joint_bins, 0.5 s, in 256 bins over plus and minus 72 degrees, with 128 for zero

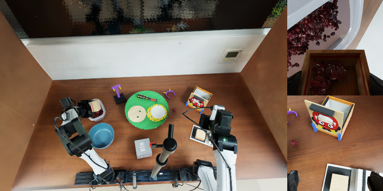R joints -14 44 50 -49 1 1, 242 -308 250, 72 -20 -67, -25 -97 1, 74. L joints 33 108 71 -25 45 -67, 421 380 115, 65 -42 -63, 74 17 65, 70. Camera -106 41 1012, 55 0 -83, -3 -100 -2

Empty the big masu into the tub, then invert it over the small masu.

128 128 128 128 128 128 201 136 135 118 152 152 95 79
